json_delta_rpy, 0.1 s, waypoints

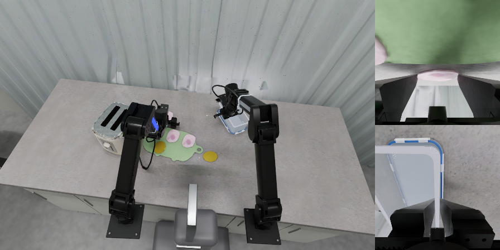R 529 -169 66, 27 3 -96, -40 91 -9, 6. L 538 162 10, 79 -10 -61, 12 99 0, 64. Camera -169 36 984, 57 0 -82, 4 -100 2

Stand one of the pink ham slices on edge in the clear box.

{"right": {"position": {"x": -2.2, "y": -0.3, "z": 22.9}, "rotation": {"roll": 0.2, "pitch": -0.4, "yaw": 0.5}, "grip": 0.00}, "left": {"position": {"x": -1.6, "y": 0.5, "z": 0.1}, "rotation": {"roll": -0.2, "pitch": 0.3, "yaw": 0.3}, "grip": 0.52}}
